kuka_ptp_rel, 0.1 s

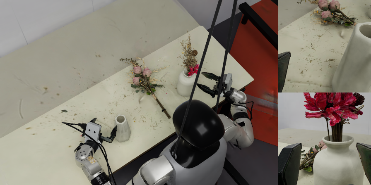R joints 4 -33 -29 15 54 -18 71, 241 -279 139, 83 51 23, 53 -85 -3, 55. L joints -12 47 14 -6 -34 25 -60, 295 148 135, 51 -83 -22, -84 -53 4, 82. Camera -256 376 1341, 42 -29 -86, -57 -82 0

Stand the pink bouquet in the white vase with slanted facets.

R: PTP_REL {A1 0.37, A2 0.00, A3 -0.17, A4 -0.23, A5 0.19, A6 0.04, A7 0.16}
R: GRIP(55.7)
